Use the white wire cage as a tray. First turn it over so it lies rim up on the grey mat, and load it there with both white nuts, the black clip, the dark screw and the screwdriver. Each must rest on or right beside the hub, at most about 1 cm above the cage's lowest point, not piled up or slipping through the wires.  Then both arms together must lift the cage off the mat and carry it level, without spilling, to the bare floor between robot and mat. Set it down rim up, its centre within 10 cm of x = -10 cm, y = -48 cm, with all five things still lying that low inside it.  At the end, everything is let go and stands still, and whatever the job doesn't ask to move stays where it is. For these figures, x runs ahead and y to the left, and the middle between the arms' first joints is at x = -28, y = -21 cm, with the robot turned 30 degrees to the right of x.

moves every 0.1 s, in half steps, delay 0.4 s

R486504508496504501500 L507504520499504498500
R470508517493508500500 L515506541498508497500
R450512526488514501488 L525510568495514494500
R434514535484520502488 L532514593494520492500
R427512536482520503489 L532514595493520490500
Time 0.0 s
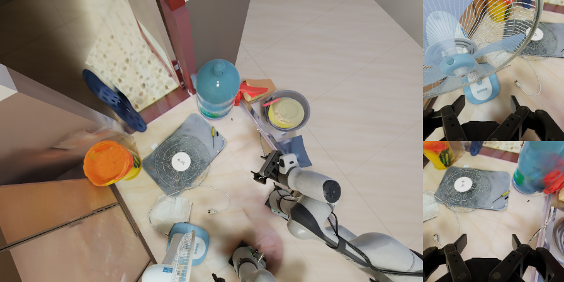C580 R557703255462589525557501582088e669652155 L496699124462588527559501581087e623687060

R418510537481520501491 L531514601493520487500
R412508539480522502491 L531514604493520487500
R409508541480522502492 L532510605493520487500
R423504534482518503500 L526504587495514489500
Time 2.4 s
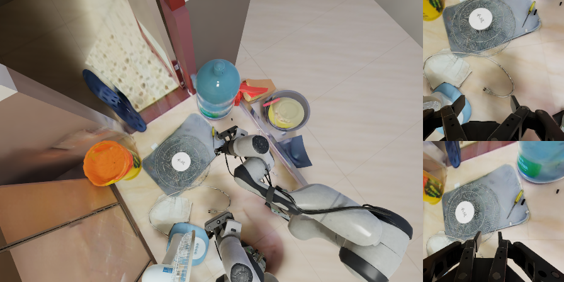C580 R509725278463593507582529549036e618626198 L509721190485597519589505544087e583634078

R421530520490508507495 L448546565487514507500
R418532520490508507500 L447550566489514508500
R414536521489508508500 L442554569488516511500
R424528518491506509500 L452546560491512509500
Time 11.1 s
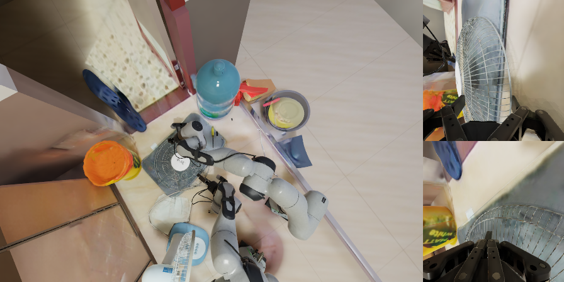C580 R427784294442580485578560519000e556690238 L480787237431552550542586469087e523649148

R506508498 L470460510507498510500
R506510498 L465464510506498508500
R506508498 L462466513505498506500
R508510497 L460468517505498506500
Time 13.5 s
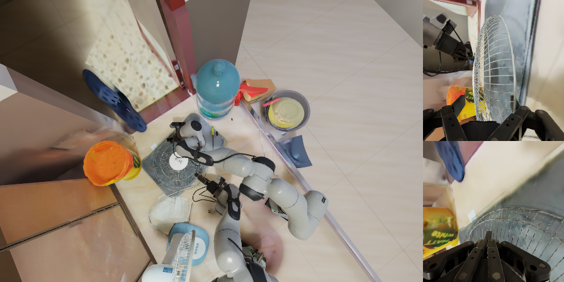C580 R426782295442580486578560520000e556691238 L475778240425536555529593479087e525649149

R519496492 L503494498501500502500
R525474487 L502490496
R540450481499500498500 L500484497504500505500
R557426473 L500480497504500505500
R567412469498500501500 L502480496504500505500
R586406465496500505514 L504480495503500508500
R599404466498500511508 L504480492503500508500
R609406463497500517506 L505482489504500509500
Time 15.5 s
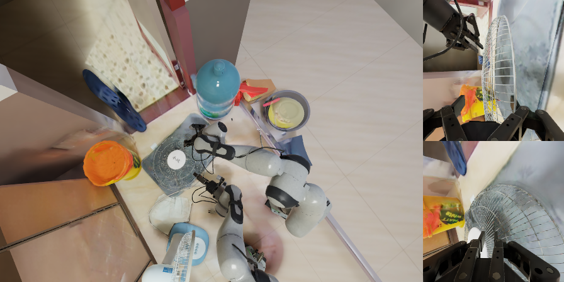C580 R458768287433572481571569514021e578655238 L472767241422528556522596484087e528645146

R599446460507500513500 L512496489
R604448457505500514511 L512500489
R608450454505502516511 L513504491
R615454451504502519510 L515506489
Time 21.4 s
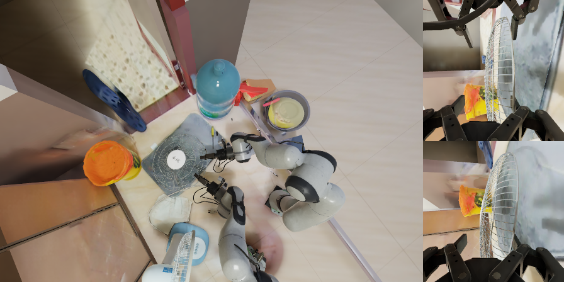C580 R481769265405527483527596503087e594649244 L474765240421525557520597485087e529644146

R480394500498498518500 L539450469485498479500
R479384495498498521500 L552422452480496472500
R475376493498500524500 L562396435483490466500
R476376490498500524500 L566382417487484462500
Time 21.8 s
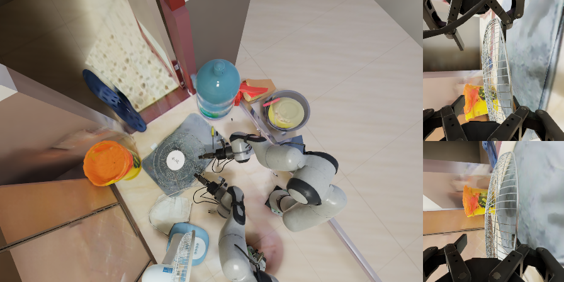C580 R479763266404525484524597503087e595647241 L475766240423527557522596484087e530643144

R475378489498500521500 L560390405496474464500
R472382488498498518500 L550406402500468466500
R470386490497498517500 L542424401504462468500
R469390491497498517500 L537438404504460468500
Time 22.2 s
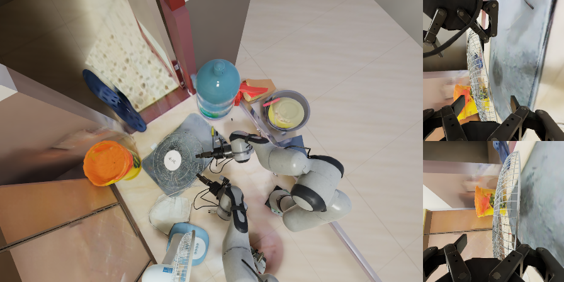C580 R474749266403516483515599502087e596643237 L482758238427547550540588476087e537636134

R464392494497500517493 L535444408505460469500
R458394496498500518493 L533442409507460468500
R450398496498500518488 L535440408507460468500
R446400497498498518494 L536436407507460468500
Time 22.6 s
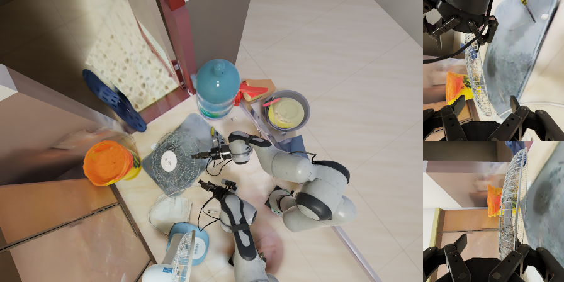C580 R469735264402509483509600501087e597639232 L488745228430560538560579486087e549628119

R446408497498498518487 L540434402505462469500
R447416499498498518493 L543436395505466469500
R456430500499500516494 L536446400502472476500
R460438502499500516493 L540452395500478480500
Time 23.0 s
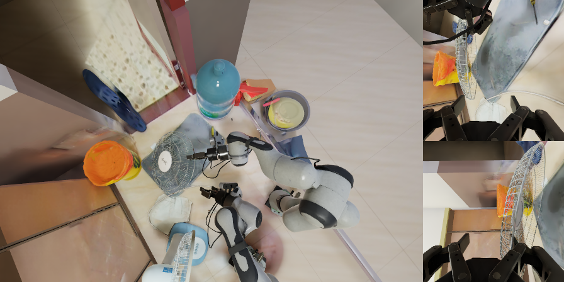C580 R462724262401502483502600500075e597637228 L492738220436572525575566501087e557626108

R461444504498500514492 L542456391499482478500
R459444505499500516493 L545458386498484477500
R464454509499500513500 L538468403499488481500
R463456510499498513493 L539470400497494482500
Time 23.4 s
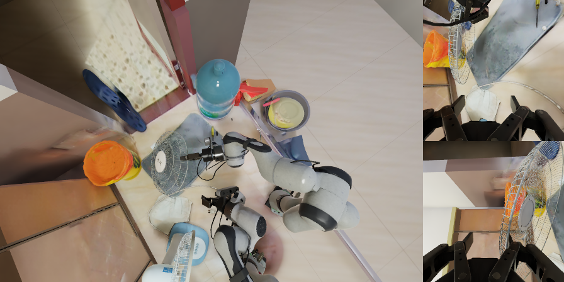C580 R456715261402497483497600499067e596637227 L496728211444580519583555514087e565626095

R460460509499500513493 L544472397497498482500
R455460510498500514494 L549472388495500479500
R459468512497500512500 L544480404497502482500
R459472512498500511495 L546480403498506484500
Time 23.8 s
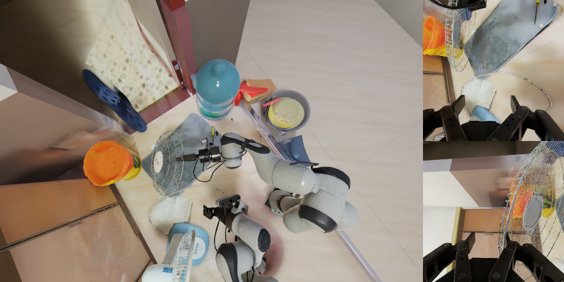C580 R452711259402493483493600499059e595637226 L500721200449585516586548519087e569629081

R459474515499500513495 L549482398497510485500
R456474514499500513495 L553482390495514484500
R462476515499500513500 L548488406497512485500
R462478515499500513495 L550488405498514484500
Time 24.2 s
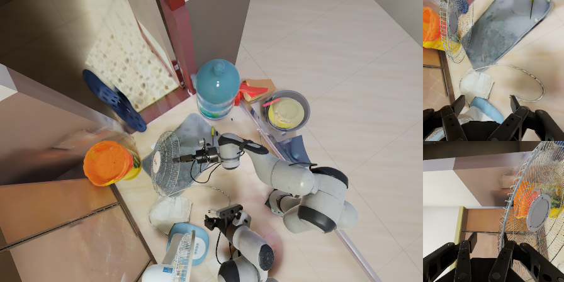C580 R449707258402490483490600498053e594638226 L503716190455588515589543518087e572634068

R462480515499502513495 L553490402498516484500
R462478515501502512500 L555490396497518482500
R466482515501502512500 L549496415499516486500
R468482513503500510500 L550496419499516486500e480598401
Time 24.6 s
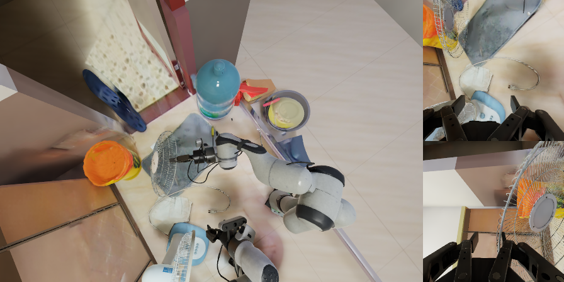C580 R445704258402487482488599497047e593639227 L507710179459590515591540512087e573642055

R469484515503502510500 L548502426499516486500e477592413
R469486515503502510500 L547506432498516484500
R470486517503502510500 L544508441499514486500
R472488516504502509500 L541510451499512486500
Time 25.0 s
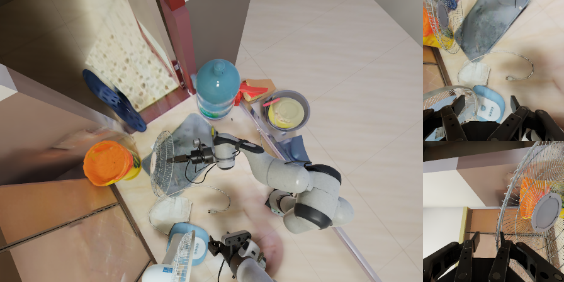C580 R442703257403485483486599495043e592640228 L510706168463591516593537505087e574651044

R477492516504502509500 L540514456501510487500
R480494517505502506500 L536516461499510488500
R483494517505502506500 L536518464499510488500
R483494517505502506500 L534518465499510488500
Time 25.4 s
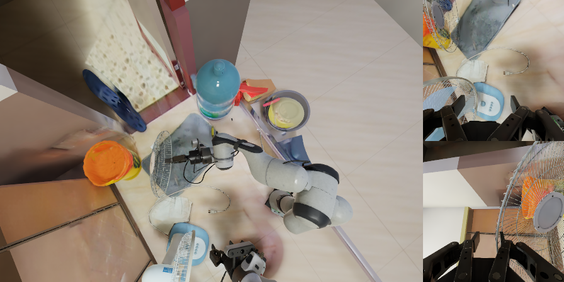C580 R441702257403484482484599495043e591640229 L512703161466592517594535500087e573659037

R483494517505502506500 L535518467501508487500
R485496516505502506500 L535518467501508487500
R488500511 L532518472501508487500
R494502505 L531520478499508488500
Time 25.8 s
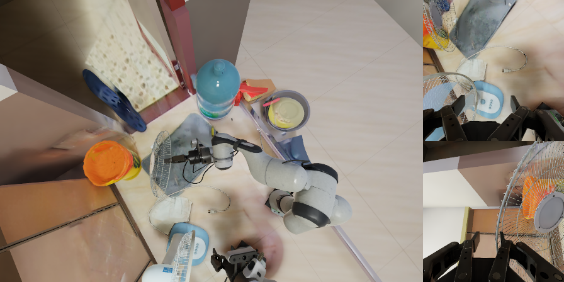C580 R440701257403483482484599495043e590641229 L514702157467593517594534497087e574663034

L530522483499506488500
R502500496 L529524486499506488500
R504496495 L529524486500506490500e471528477
R505496496 L528524484500504490500
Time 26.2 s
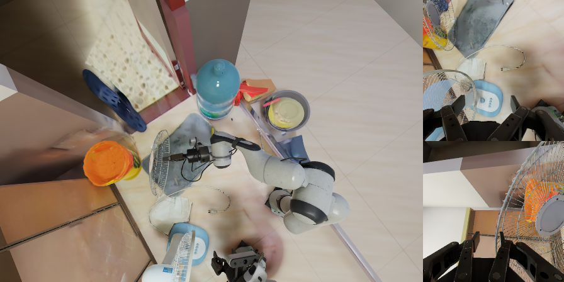C580 R438701260403481483482598497043e589642231 L514701155468593517594533496087e573666032

R505496496 L523520488501504492500
R506496498 L519514492503502493500
R506496498 L509506496
R506496498
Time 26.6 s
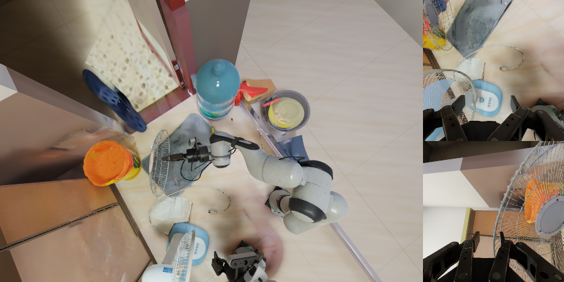C580 R437701259403481483481598497043e589643232 L516702154470594517595531495087e572667031

R506498498
R506498498 L496498501
R506498498 L496500501
R506498498 L496500501
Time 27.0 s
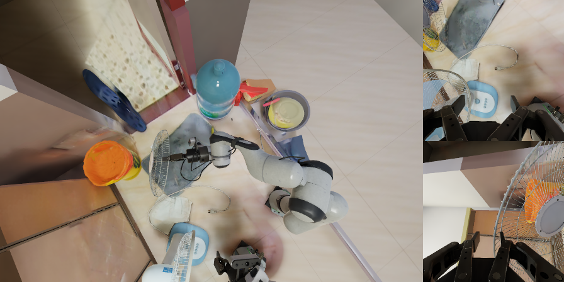C580 R437701259403481483481598497043e589643232 L518704153474595519596528492087e569670029

R506498498 L496500501
R506498498 L496500501
R506498498 L496500501
R506500498 L496500501
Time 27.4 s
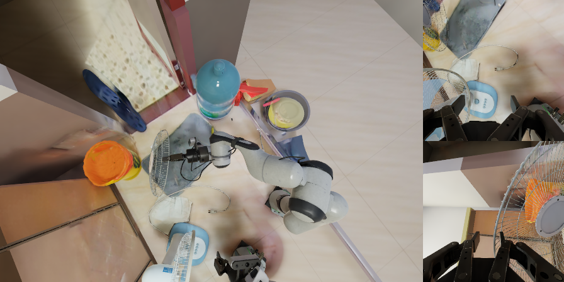C580 R437701259403480483481598497043e589643232 L518704153474595519596528494087e569671028

R504500499 L496500501
R504502499 L496500501
L496500501
L496500501
L496498501
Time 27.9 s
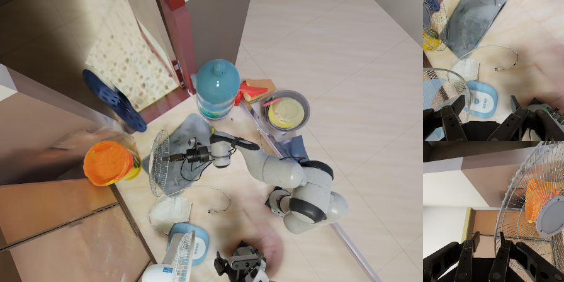C580 R438701259403481483481598497043e589643231 L518704153474595519596528494087e569671028

L496498501
L497498502
L497496502
L500494503
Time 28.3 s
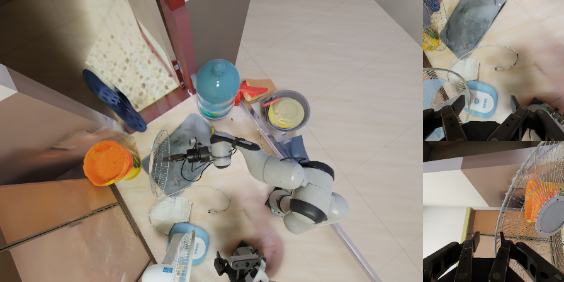C580 R438701259403481483481598497043e589642231 L518704153473595518596528494087e570670029

L500494503
L500494503
L500496503
R507506503497500500487
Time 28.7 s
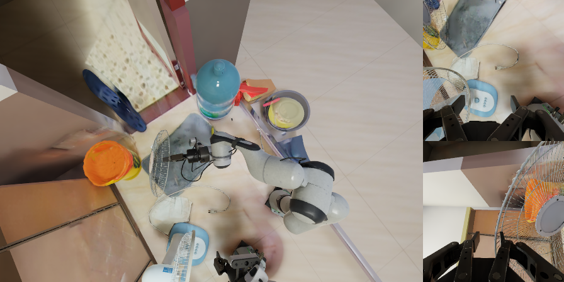C580 R438701259403481483481598497043e589642231 L518705153473595517596528494087e570670029

R514512505497500500487
R512518503498500501475
R510520503500500500487
R503522500500500500476
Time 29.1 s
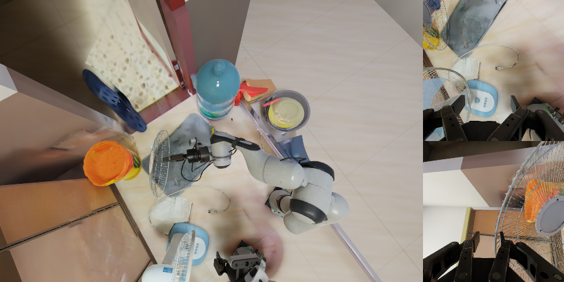C580 R438701259403481483481598497042e589642231 L518704153473595518596528494087e570670029

R497518500501500502488
R494514499501500502484
R492510499501500502491
R490494500501500502491
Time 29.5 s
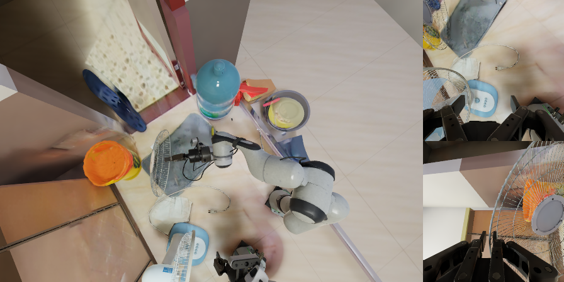C580 R440704259403481483482598496016e590642231 L518704153473595518596529494087e570670029

R490480500501500502491
R482456498504498495491
R473434497505496489491
R464412494505488476491
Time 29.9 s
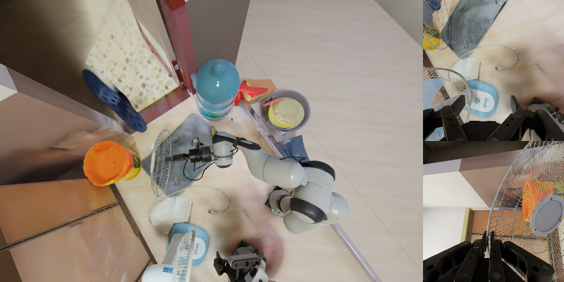C580 R441704260403481483482598496009e590642231 L518704153473595518596529494087e570669029

R453396487511480467491
R459402481512472462491
R468414479515468462491
R481438477516466464491
R489460478517464465491
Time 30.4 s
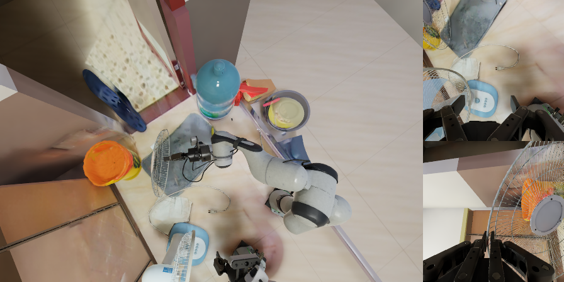C580 R439698259403490479491599495009e591640228 L518704153473595518596529494087e570669029

R495476479518462467491
R497480472518460470491
R501484464517458473491
R502486462518458474491
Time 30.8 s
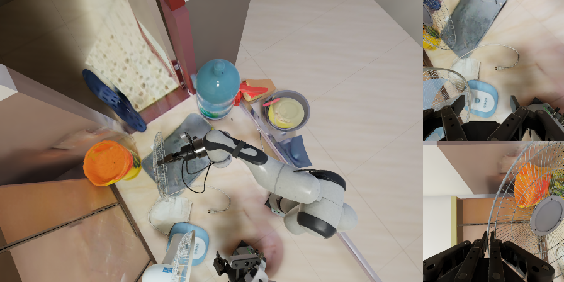C580 R437688253409512461512599502009e593637223 L518704153473595518596529494087e570669029

R501494457520456476491
R498500457521456478491
R496508456522456479491
R496514456523456481491
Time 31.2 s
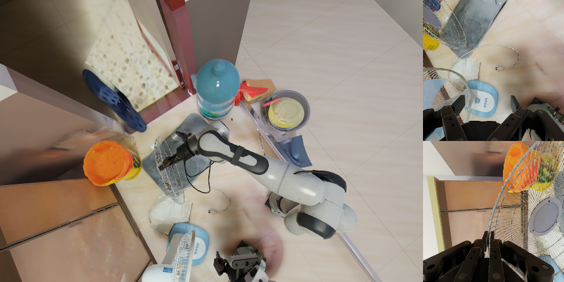C580 R441687246423531444527595515008e592637222 L518704153473595518596529494087e570669029

R494522455526454481491
R494526455527454483491
R493530456528454484491
R491534457528456487491
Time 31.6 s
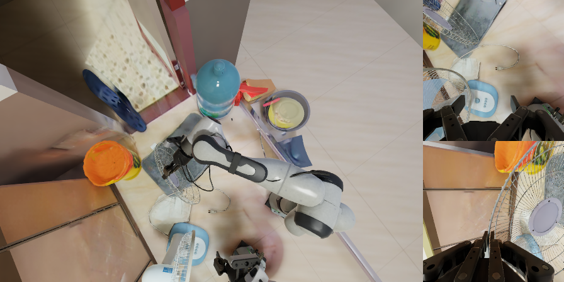C580 R446688235442547433534588532008e589638223 L518704153473595518596529494087e570669029

R492538459529456489491
R493544460532456489491
R496548461533456491491
R499552461534456493491
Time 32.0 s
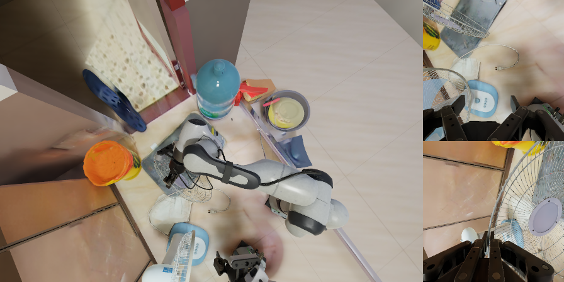C580 R451693225465561429533579552008e584641223 L518704153473595518596529494087e570669029

R505560462535456497491
R510564466536454499491
R501548484527464503491
R505552486528464504491
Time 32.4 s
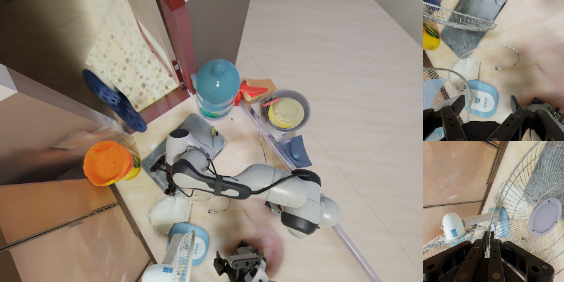C580 R455700215486573434526568569008e579644222 L518704153473595518596529494087e570669029

R511560487529464506491
R509554496526468506491
R517562490529466506491
R522568489531464509491
